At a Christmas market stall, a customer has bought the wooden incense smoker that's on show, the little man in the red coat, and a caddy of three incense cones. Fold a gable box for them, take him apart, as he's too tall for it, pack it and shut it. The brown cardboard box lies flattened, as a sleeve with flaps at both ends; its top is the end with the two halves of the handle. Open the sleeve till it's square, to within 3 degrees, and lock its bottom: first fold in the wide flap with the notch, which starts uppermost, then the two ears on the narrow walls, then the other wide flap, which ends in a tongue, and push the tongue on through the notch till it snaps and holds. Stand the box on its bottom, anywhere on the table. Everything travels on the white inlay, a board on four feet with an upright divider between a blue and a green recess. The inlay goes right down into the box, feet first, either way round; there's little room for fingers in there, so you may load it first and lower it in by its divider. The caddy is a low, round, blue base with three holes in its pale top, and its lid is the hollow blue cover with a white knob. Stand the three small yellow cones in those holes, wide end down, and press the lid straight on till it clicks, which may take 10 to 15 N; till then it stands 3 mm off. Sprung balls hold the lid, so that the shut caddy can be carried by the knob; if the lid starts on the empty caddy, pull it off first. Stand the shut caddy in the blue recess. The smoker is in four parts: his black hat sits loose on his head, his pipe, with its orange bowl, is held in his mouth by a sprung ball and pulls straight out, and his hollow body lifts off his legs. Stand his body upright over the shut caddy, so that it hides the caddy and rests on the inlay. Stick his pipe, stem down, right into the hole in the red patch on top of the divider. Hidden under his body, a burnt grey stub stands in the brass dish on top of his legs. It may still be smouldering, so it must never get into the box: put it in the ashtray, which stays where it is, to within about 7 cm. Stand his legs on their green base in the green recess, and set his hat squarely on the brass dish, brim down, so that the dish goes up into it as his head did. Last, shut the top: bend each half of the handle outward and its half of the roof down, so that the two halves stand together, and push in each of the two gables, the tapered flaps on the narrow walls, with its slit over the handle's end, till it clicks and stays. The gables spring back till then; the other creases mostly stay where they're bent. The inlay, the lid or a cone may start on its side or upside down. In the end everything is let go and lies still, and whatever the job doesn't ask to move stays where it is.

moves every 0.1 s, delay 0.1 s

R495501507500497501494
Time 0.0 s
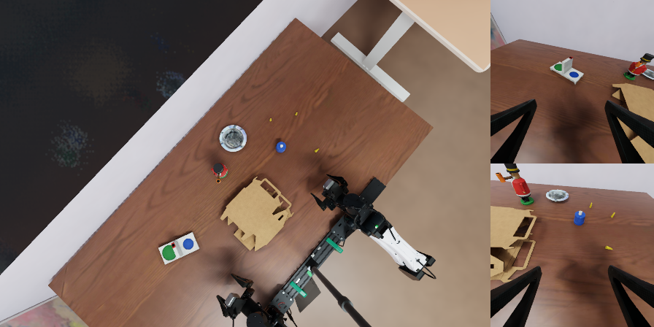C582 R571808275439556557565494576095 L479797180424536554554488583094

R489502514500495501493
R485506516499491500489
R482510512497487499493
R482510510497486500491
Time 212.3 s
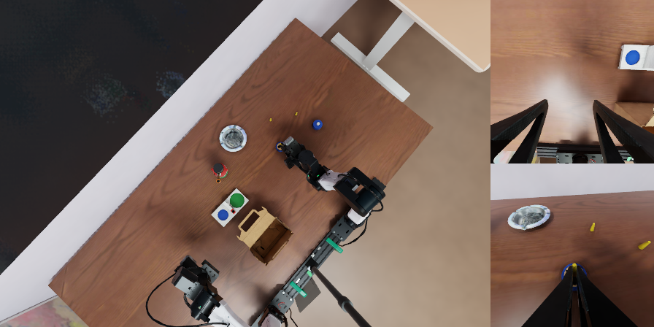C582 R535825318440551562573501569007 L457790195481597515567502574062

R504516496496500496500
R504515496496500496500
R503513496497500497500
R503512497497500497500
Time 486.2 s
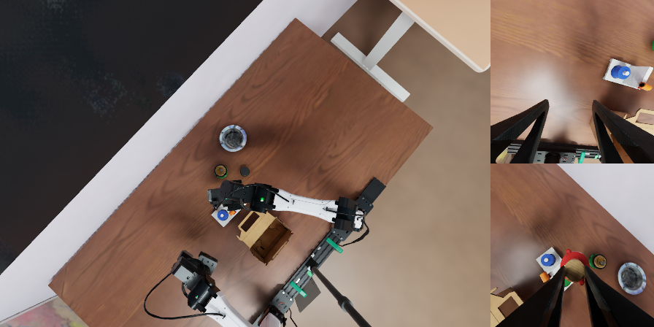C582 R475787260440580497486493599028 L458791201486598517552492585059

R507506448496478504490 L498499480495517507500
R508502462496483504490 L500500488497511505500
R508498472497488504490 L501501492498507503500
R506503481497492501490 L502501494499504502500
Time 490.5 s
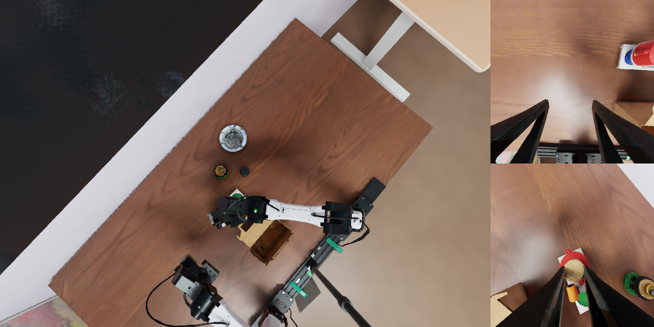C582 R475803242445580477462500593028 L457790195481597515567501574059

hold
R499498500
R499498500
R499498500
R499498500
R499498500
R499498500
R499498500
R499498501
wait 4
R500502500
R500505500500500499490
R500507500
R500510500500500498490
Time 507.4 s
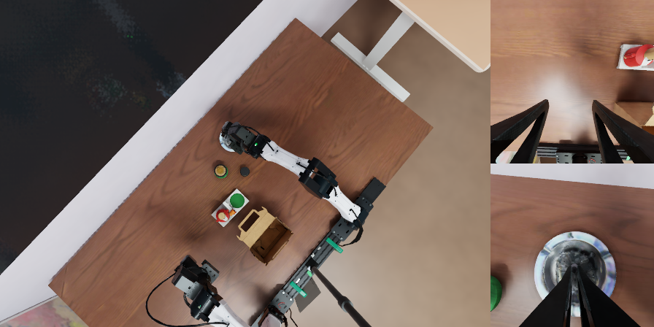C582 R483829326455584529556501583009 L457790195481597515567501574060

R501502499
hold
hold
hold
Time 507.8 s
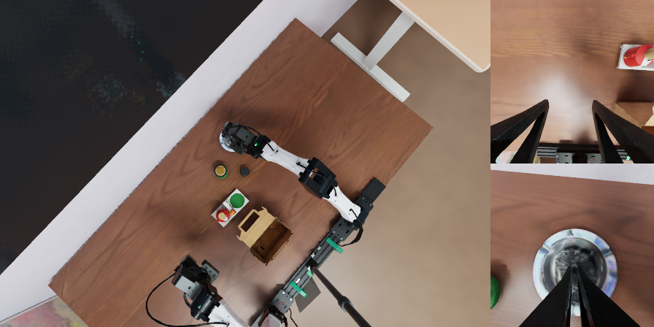C582 R484830326455585529556501583009 L457790195481597515567501574060

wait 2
R499500500
R499501500
R499501500500500500520
R499501500500500500520
R499500500500500500512
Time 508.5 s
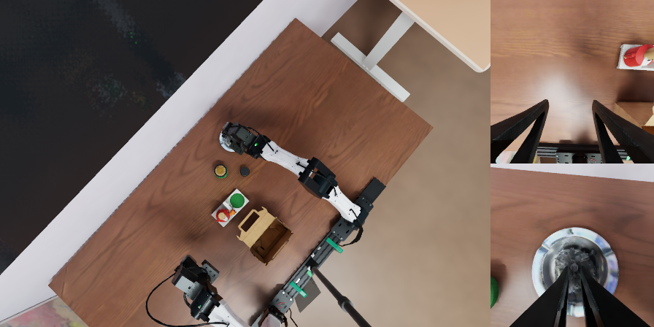C582 R484831326456585529556501583023 L457790195481597515567501574060

hold
R499498501
R498498501
R498491501501500501500
R498484501501500502500
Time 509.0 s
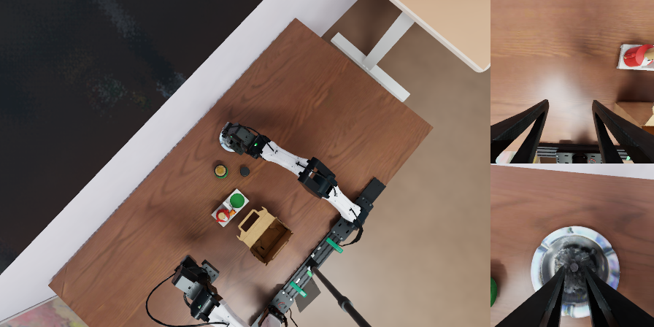C582 R484831326456585528556501583029 L457790195481597515567501574060

R498473501502500504500
R497462502503500505500
R496458499503500505500
R494453497504499506500
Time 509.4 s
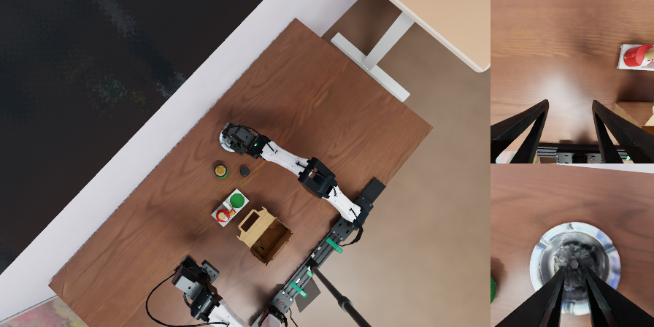C582 R485832325458587527556501583029 L457790195481597515567501574060

R490440491504498507505
R490431484504496506505
R486428471504493506510
R479426461505491508508
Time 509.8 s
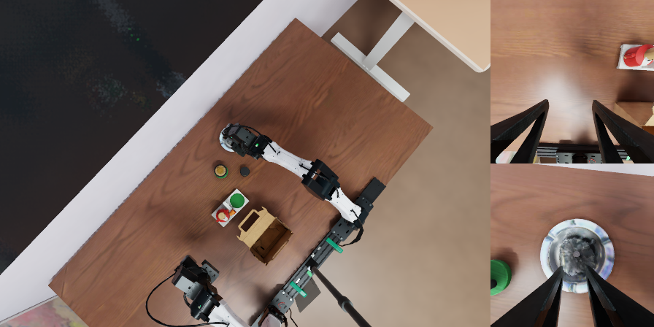C582 R487825321460588525555501584035 L457790195481597515567501574060

R481437471505493509513
R484451470504493508509
R488464466503493506500
R492472463502493504500
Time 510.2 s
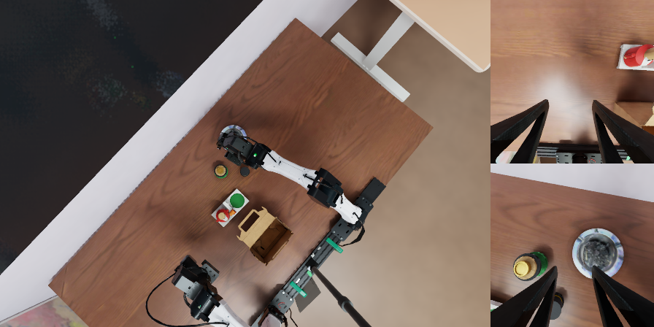C582 R481814310455586523548501588050 L457790195481597515567501574060

R492477461502493503506
R492479464502493504506
R494480471502494504500
R496480477502496504500
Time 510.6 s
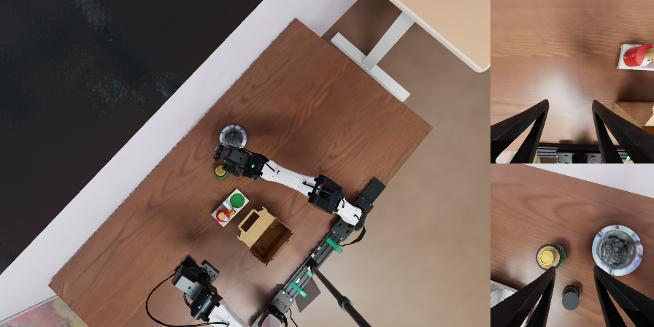C582 R479814299454587519541501591055 L457790195481597515567501574060

R496478482502497505500
R497477486502498506500
R497477488502498506500
R497477489501498505500
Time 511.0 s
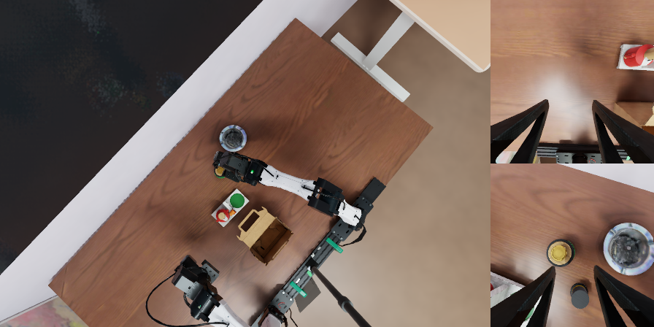C582 R479815294454587518538501593055 L457790195481597515567501574060

R497478488501498505500
R496478487501498505500
R497479487501498505500
R496478489501498505500
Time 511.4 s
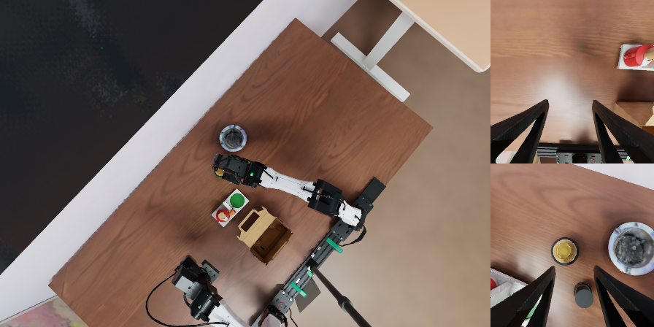C582 R478816291454587517536501593055 L457790195481597515567501574060

R497477492501499505500
R498476494501499505500
R498476495501499505500
R498476496501499505500
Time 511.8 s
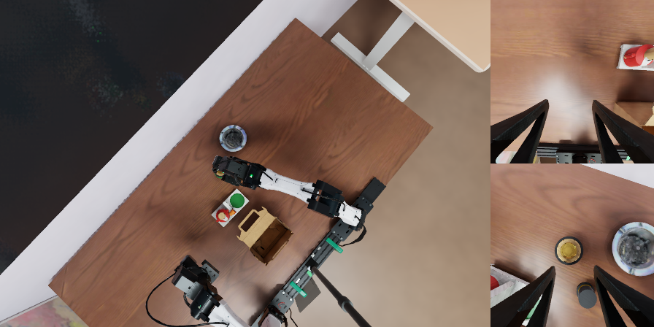C582 R478816290454587516535501594055 L457790195481597515567501574060

R498476495501499505500
R498476495502499506500
R498479496501499505500
R498486497501500503500
R499497499
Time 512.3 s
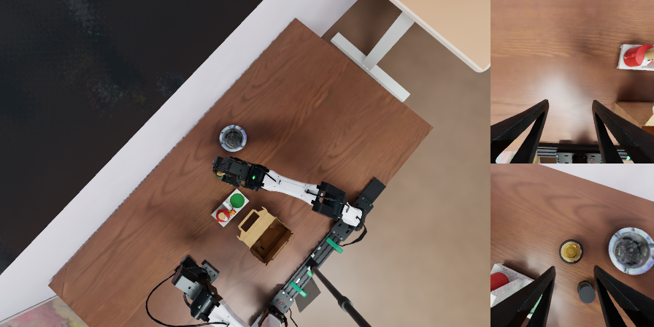C582 R477811289450585517534501594055 L457790195481597515567501574060

hold
R500502500
R500502501
R500502501
hold
R500502500
hold
R500502501
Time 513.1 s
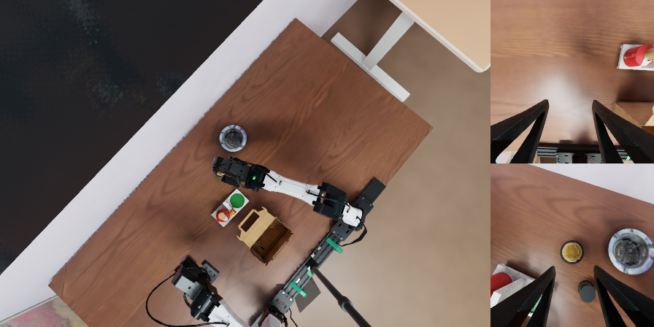C582 R477810288450585517535501594055 L457790195481597515567501574060

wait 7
R498505500
R497509500
R493517501
R491524501
R492529500
R494522500
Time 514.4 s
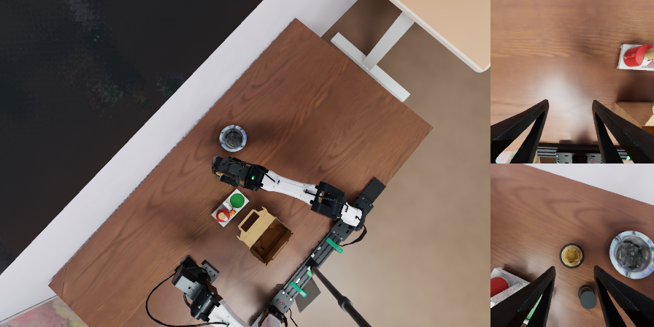C582 R475813289449584518535501594055 L457790195481597515567501574060

R493515501499500500493
R492511502500500501493
R491512502
R492513502
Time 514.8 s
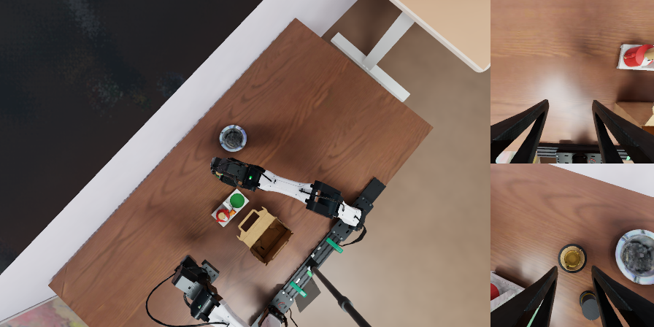C582 R474817289450584518535501594049 L457790195481597515567501574060

R491512502
R490509502
R490508502
R491506502500500501491
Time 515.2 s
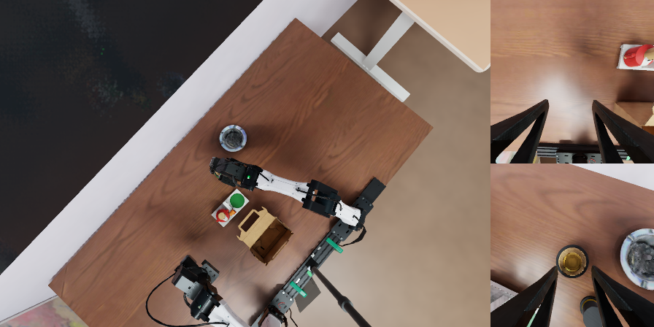C582 R473821290450585518535501594049 L457790195481597515567501574060

R493504501500500500491
R494503501
R495502501
R496504500
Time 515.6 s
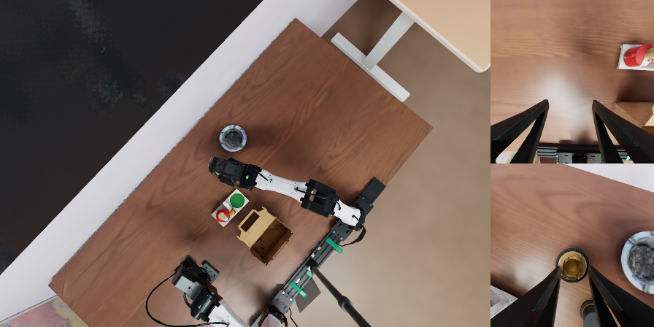C582 R472821290450584518535501594040 L457790195481597515567501574060

R497505500
R499505499499500500478
R499502499499500500478
R499501500500500500490
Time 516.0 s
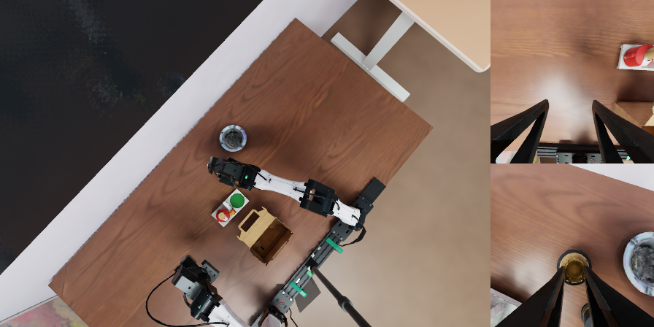C582 R471822290450585518535501594028 L457790195481597515567501574060

R499500500500500500491
R500501500500500500491
R500500500500500500491
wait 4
R500497500
R500493500500500501490
R500487500500500502490
R500481500501500503490
R500476500501500504490
R500472500501500504490
R501467498501497504490
R502461496501494504490
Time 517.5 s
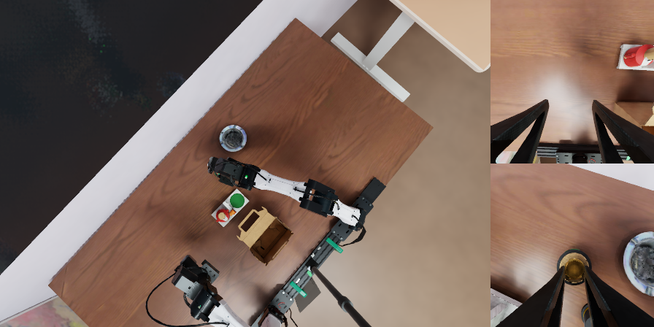C582 R472822290450585517535501594028 L457790195481597515567501574060

R504448490502487505490
R504434486502481506490
R504427479503475508490
R504424475503472511490
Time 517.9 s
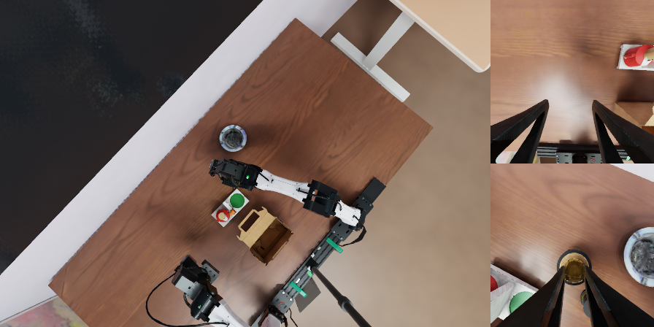C582 R476818286454588511525501597028 L457790195481597515567501574060

R507433471503470511490
R511446468502468509490
R516462465501468507490
R521476462501467505490
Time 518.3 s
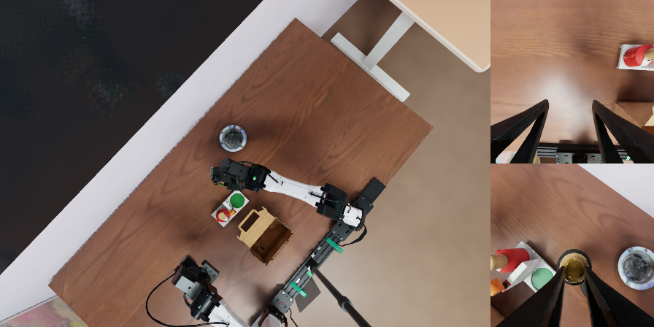C582 R477804279448586499499501600028 L457790195481597515567501574060

R523484461500467505490
R523487461500467505490
R520489462500467506490
R518491464500468506490
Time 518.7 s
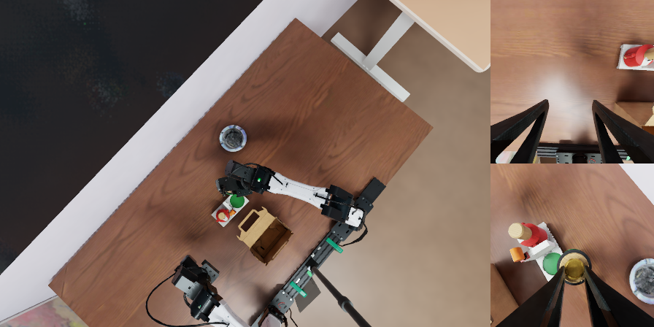C582 R484806270452586484472502596028 L457790195481597515567501574060

R513488472500476506490
R512489477499479506490
R511491480499481506490
R510491483498485506490
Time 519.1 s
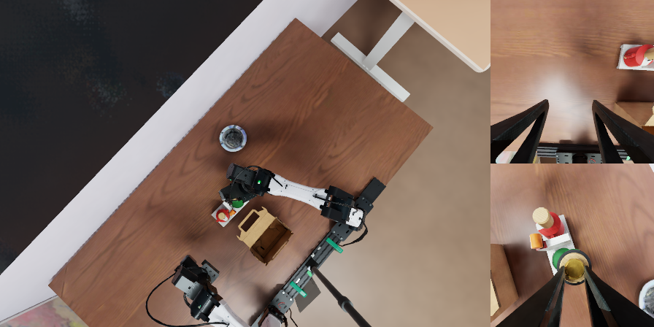C582 R487808264456586474451502587028 L457790195481597515567501574060

R509490485498488505490
R508489486498490505490
R506492488498492504490
R505496489497493503490
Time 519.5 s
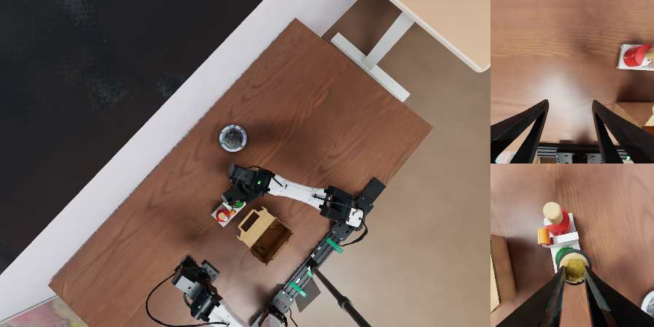C582 R488810262458586470444501583028 L457790195481597515567501574060

R504497490497495502490
R504500491496496501490
R504500491496496501490
R504503492496496501490
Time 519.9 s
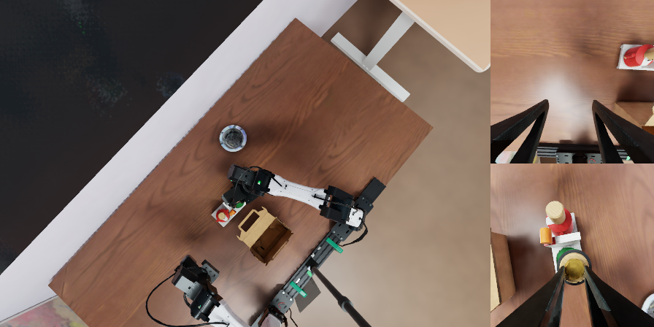C582 R488810261458586470442501581028 L457790195481597515567501574060

R504506492496496500490
R504507492496497500490
R503505492496497500490
R503501492496497501490
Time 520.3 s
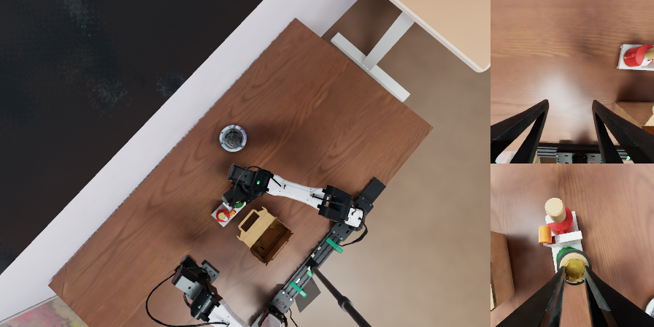C582 R488812261459586469442501581028 L457790195481597515567501574060

R503500492496497501490
R503499492496497501490
R503499492496497501490
R503499493497497501490
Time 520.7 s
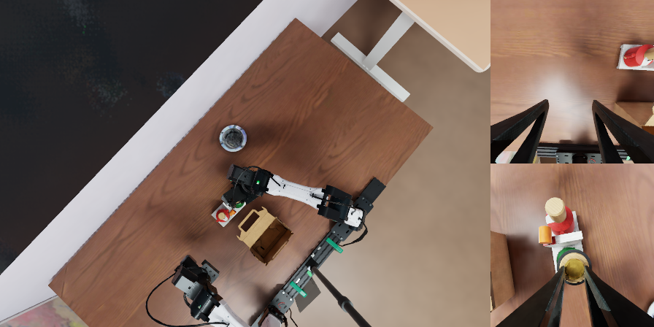C582 R488812261459586468441502581028 L457790195481597515567501574060

R503500495
R502499497
R501497499
R500496500
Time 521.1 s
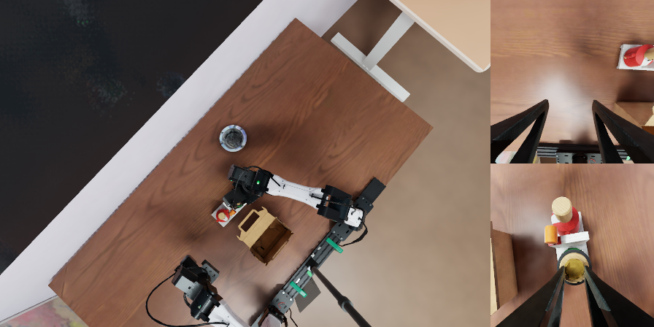C582 R489813259460585465439505579028 L457790195481597515567501574060

R499496501
R499496501
R499496501
R499496501
R499496501
R500497501
R500497501
R500497501
R500497501
R500497501
R500497501
R500497501
R500498500
R500499500
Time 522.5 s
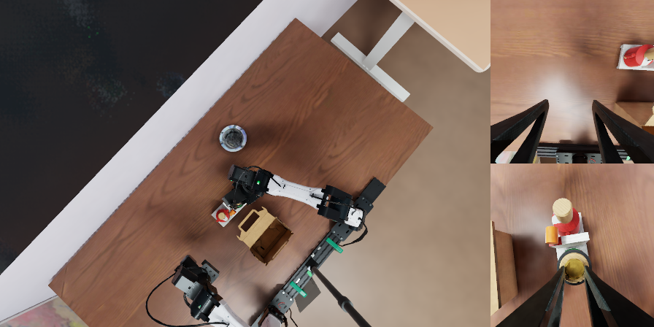C582 R489812259460584465439504579028 L457790195481597515567501574060

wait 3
R499502499
R499503498
R499506498
R499509497
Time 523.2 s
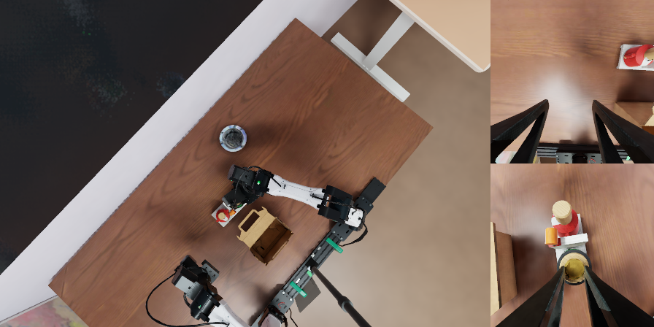C582 R489812259459584465439503579028 L457790195481597515567501574060

R500510498500500498490
R500511498499500497490
R501511499499500497490
R501511499499500497490
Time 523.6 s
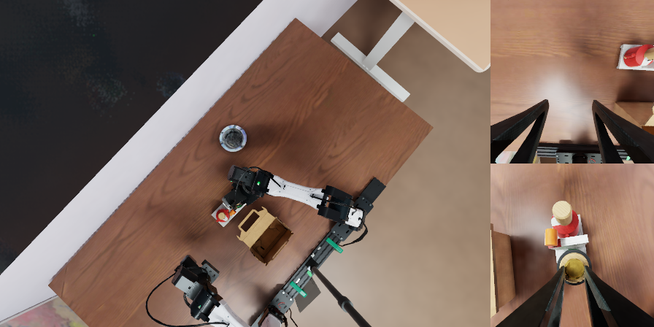C582 R488812259458584465439503579028 L457790195481597515567501574060

R501511499499500497490
R501511499499500497490
R501511499499500497490
R500510499
R500510499
R500509499
R500504499
R499500500
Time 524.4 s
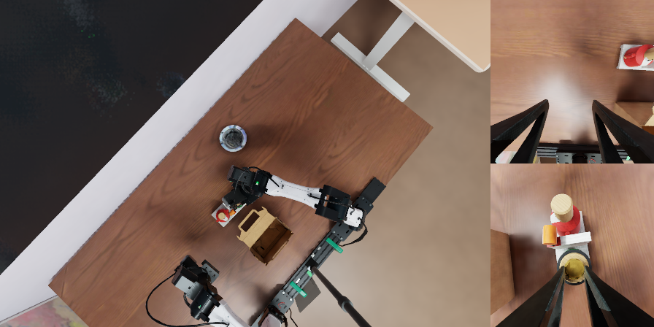C582 R489815259461585464439505579028 L457790195481597515567501574060

R499498501
R498498501
R498498501
R498498501
R498498501
R498498501
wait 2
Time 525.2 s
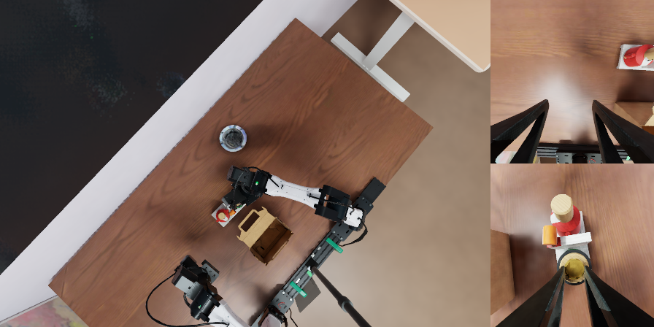C582 R489815259461585464439505579028 L457790195481597515567501574060

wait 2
R501502500
R501503500
R501505500500500499490
R501506500
R501507500
R501506500500500499490
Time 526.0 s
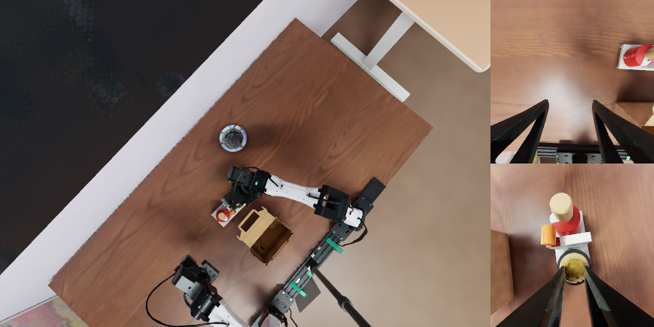C582 R489816259461585464439505579028 L457790195481597515567501574060

R501505500
R501505500
R501505500
R500505500500500499490
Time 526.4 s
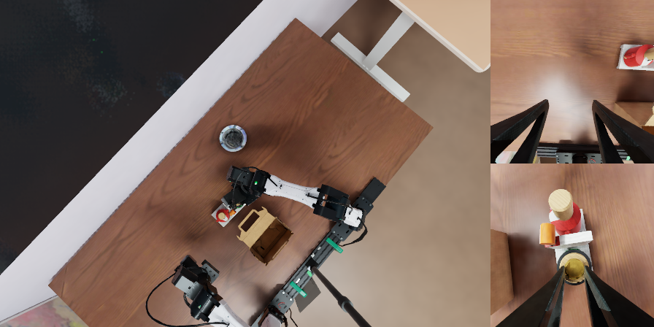C582 R489817258462585464439506579028 L457790195481597515567501574060

R501505500
R500505500
hold
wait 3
R500501500500500500515
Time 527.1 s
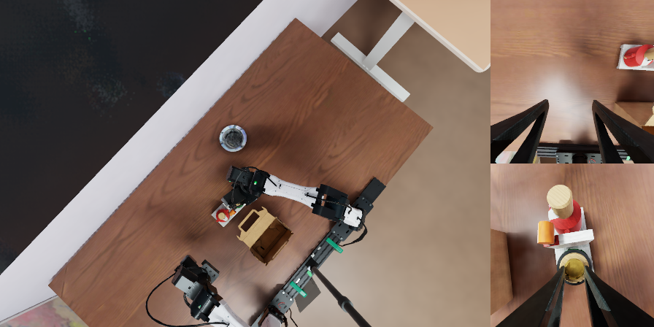C582 R489818258462585464439507579028 L457790195481597515567501574060

R500501500500500500515
R500501500500500500510
hold
hold
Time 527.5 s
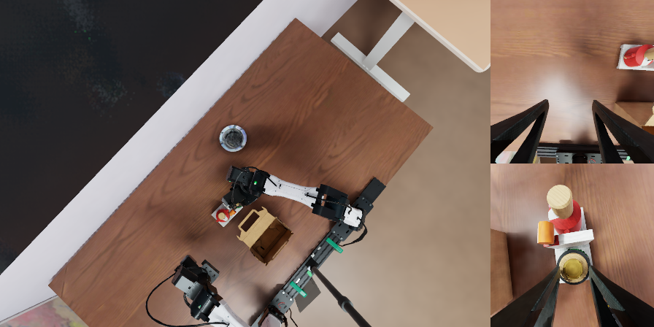C582 R489818258462585464439507579042 L457790195481597515567501574060

hold
R501495500501500501500
R501488500
R501479500501500503500
R501470500502500506500
R501470502502503505500
R502471504502505504500
R506475510502511502506
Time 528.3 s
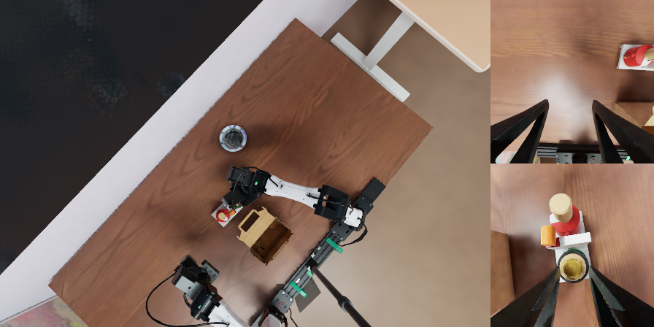C582 R488815259460585464439505579042 L457790195481597515567501574060

R509479516502517500506
R513481521502523498508
R516483525501526497505
R518487530501529496507
